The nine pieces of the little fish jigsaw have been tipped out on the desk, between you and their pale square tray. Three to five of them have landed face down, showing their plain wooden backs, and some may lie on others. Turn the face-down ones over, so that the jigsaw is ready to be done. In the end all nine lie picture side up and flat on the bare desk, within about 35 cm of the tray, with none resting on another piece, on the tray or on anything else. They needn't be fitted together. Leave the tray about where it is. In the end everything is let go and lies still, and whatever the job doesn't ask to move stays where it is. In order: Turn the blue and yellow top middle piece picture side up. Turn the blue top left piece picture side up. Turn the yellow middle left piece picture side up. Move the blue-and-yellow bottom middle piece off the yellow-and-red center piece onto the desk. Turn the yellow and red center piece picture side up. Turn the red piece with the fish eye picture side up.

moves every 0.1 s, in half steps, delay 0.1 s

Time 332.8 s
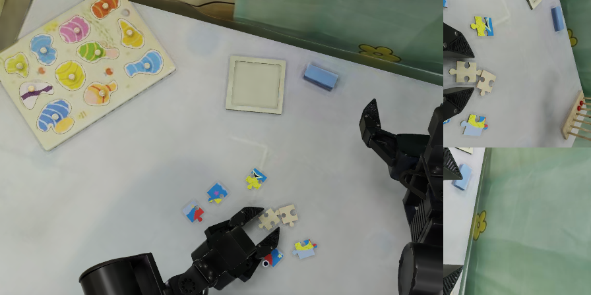C579 R574721312507559580600500491103e554654180 L521756263561564547562499421040e422654217

L501504502
L498504501501502502472
L498504501501502502472
L498504499499502502478
L497504497499502502486
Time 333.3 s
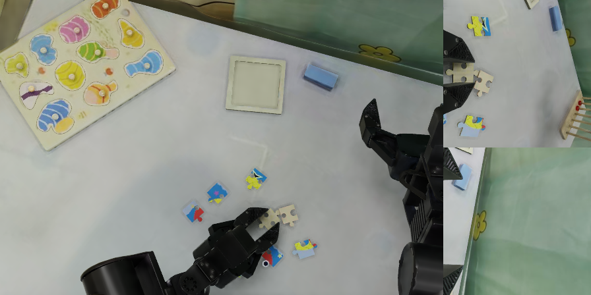C579 R574721312507559580600500491103e554654180 L521755264561564547562499421027e422655217

L498504499501500502486
L496504499501500502486
L496466499
L496430499
L500442500
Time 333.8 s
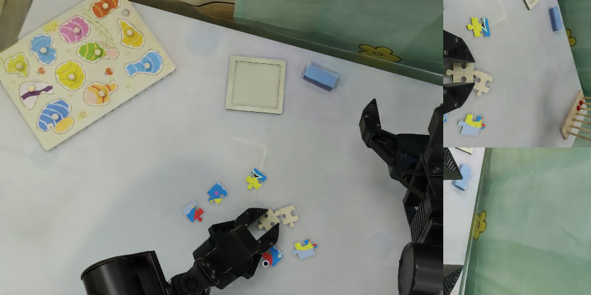C579 R574721312507559580600500491103e554654180 L521752264560565547562500421027e420654217

L498480499
L493502498
L496502499
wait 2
L498500501526528520490
L498500501552556539490
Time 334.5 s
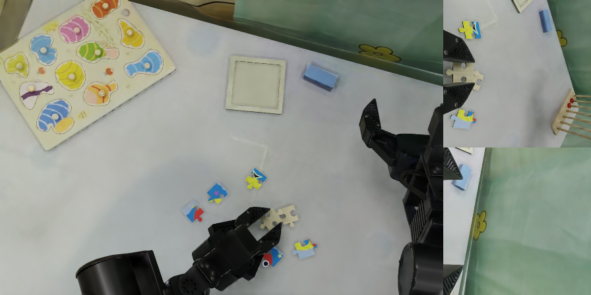C579 R574721312507559580600500491103e554654180 L521747263560565547558504419027e415653218

L502496508564566545490
L503492512566566544490
L502494508565566546490
L504494507565566546490
L506494507564566545490
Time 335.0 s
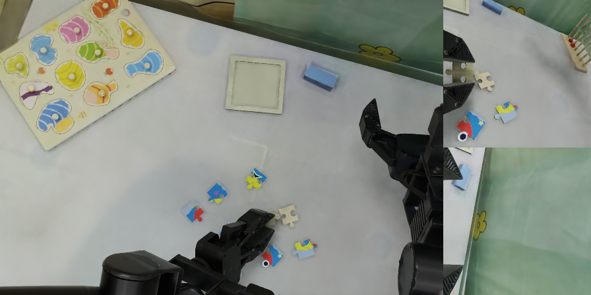C579 R574721312507559580600500491103e554654180 L520747263561564548494563423027e415652231

L505496505565566546490
L505496505565564546490e529496546
L510494506565564546490e534496547
L503500503565564546490
L506498507567566546490
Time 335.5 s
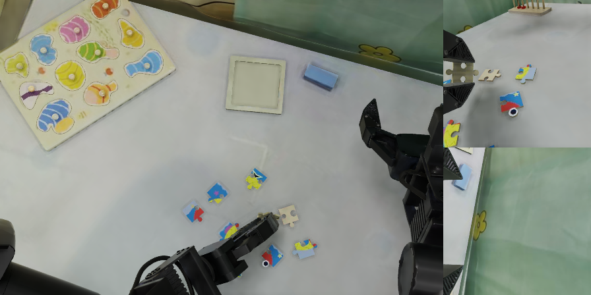C579 R574721312507559580600500491103e554654180 L520747262562562548434574488027e421651243

L505498511567566548490
L508494512567564548490
L508494512569564545490
L510494512569566545490
L501506510548544530490e523486525
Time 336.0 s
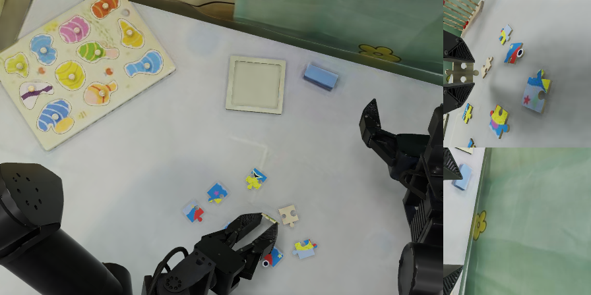C579 R574721312507559580600500491103e554654180 L519748262562562549426525563027e433647256

L498514509528524511490e500506492
L484524502514508506490
L482524495510506506490
L492514494507506504490
L496510495505504503490
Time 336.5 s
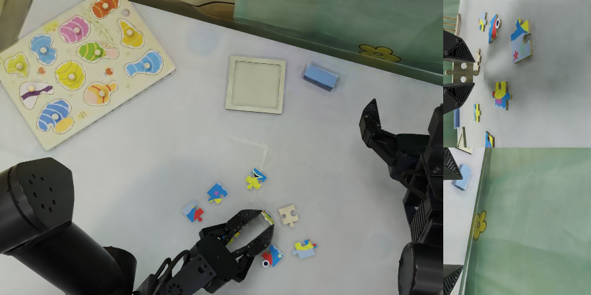C579 R574721312507559580600500491103e554654180 L518751263564558550437502578027e436647257

L499504496502502501519e489506489
L501500498502502499519e487504491
L494502502500498500516
L496502501500500500506
hold
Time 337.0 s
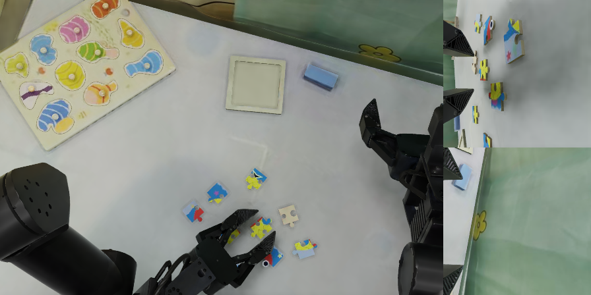C579 R574721312507559580600500491103e554654180 L518752262565557550439500579044e435648255

hold
hold
hold
L499478502
L500456500
L502468501
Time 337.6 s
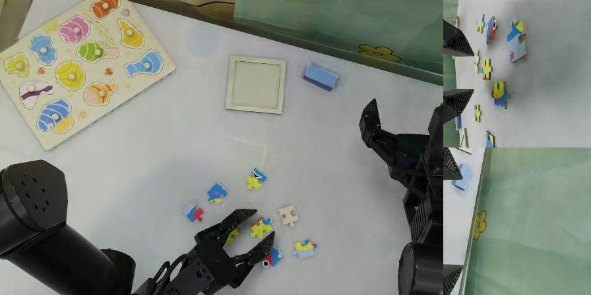C579 R574721312507559580600500491103e554654180 L518749262565557550439500579044e434647257

L502488506
hold
hold
hold
L498500501469478479495
L498500501438454457495
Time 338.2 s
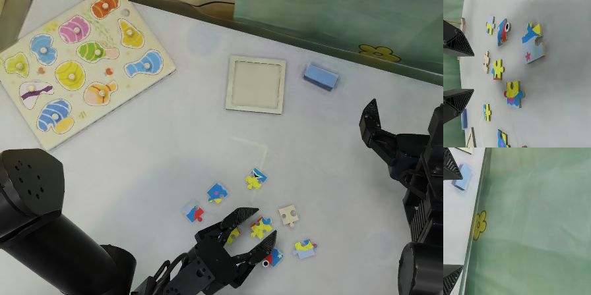C579 R574721312507559580600500491103e554654180 L519746262566557549437506577044e432646259

L491504498428442451500
L489506491427442454500
L495502489425442452500
L495500495425442452500
L495498497425442454500
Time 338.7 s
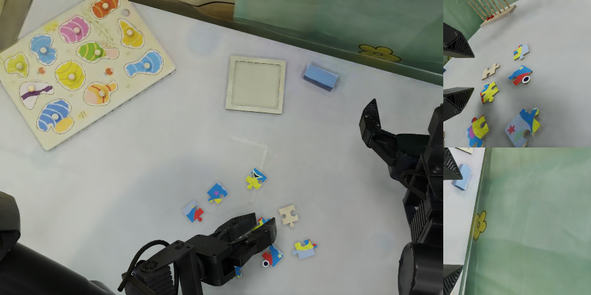C579 R574721312507559580600500491103e554654180 L519747262568559544430569516040e420649248

L496498499426440456500
L498496499424440459500
L496498499424442459500
L497498503424442459500
L493500506425440463500
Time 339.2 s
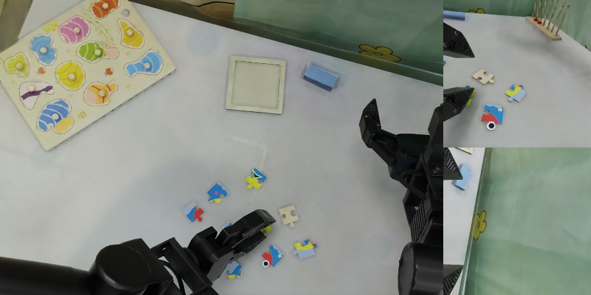C579 R574721312507559580600500491103e554654180 L519746261570560537473571435040e411649240

L493502504424440465500e486506448
L492504500424440465500e490506442
L512508505444460478500
L535506507466484489500
L547496514479494491500
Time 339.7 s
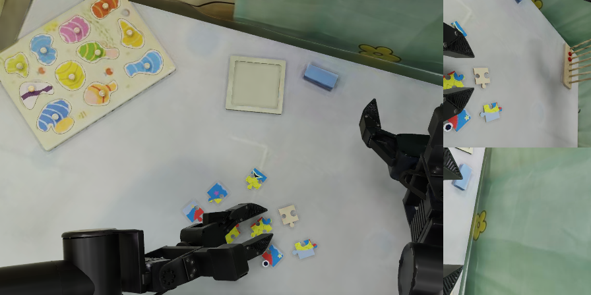C579 R574721312507559580600500491103e554654180 L520747262571563531523521405040e409650231

L531496514488496495500
L522504511491496496500
L517514508489496499500
L519514507489496499500
L519508507491496496500
